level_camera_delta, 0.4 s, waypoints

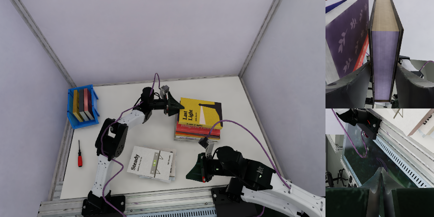R 86 749 168, -85 48 19, 52 77 38, 0. L 79 795 511, 99 9 9, 9 -100 0, 32. Camera 976, -2 84 54, 100 2 0

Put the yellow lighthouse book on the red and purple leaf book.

R500500501500500500500 L498494499502500499468
